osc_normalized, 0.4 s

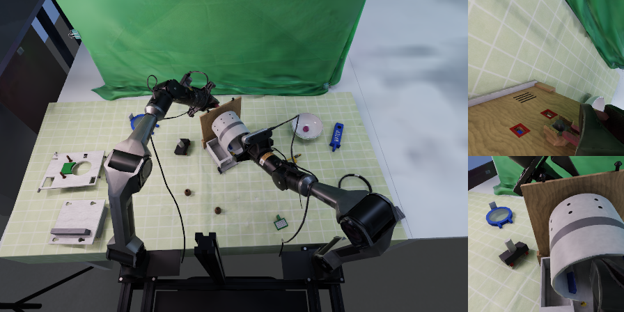R 351 -34 181, 76 55 -35, 53 -83 -14, 0. L 509 65 181, 41 -58 -71, 38 -60 71, 13. Camera -136 -10 934, 49 0 -87, 1 -100 0

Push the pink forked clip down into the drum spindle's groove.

[0.034, 0.020, 0.003, 0.000, 0.000, 0.000, 1.00, -0.001, -0.004, -0.013, 0.000, 0.000, 0.000, 1.00]
